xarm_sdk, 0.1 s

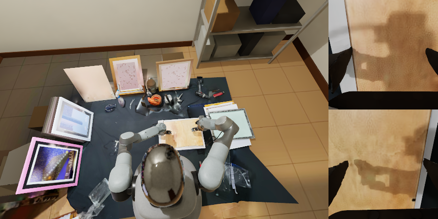R 406 -367 59, 1 5 -100, 0 -100 -5, 92. L 400 -25 31, 1 -13 -99, 0 -99 12, 92. Camera 60 -11 1523, 39 -2 -92, -7 -100 -1
right.set_servo_cartesian([405.6, -367.1, 59.5, -177.2, -0.3, 0.1])
right.set_gripper_position(850)
left.set_servo_cartesian([400.5, -24.7, 30.6, 172.8, -0.3, 0.0])
left.set_gripper_position(850)

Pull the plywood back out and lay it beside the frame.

right.set_servo_cartesian([405.8, -361.4, 60.3, -176.6, -0.3, 0.0])
left.set_servo_cartesian([399.2, -24.4, 32.6, 173.2, 0.1, 0.0])
left.set_gripper_position(848)
